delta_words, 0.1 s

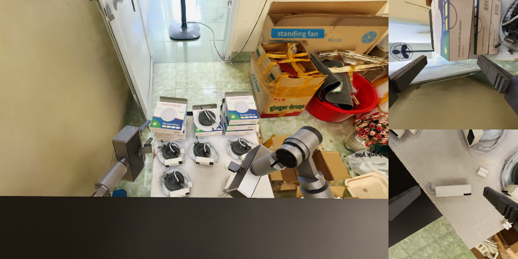R 129 660 207, -22 97 14, 55 0 84, 92. L -174 582 362, 22 42 88, -4 91 -42, 71. Base. Head 0 57. Camera 740, -1 84 54, 100 1 0

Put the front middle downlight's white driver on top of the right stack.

R left 2 down 4 away 4 tipaway 1 ccw 1 open 1 L right 0 tipaway 0 close 1 B500500500
